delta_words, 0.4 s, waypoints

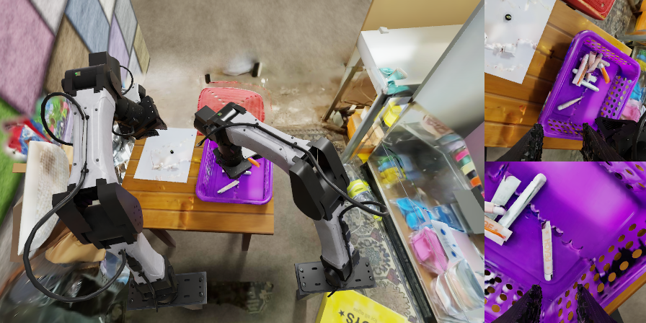R -33 751 394, 4 100 1, 55 -2 -83, 26. L -226 607 451, 34 90 27, 84 -42 33, 29. Camera 855, -1 87 50, 100 1 0

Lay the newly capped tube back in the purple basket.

R right 4 up 28 near 8 tipnear 1 ccw 1 tipleft 2 open 1 L right 0 open 1
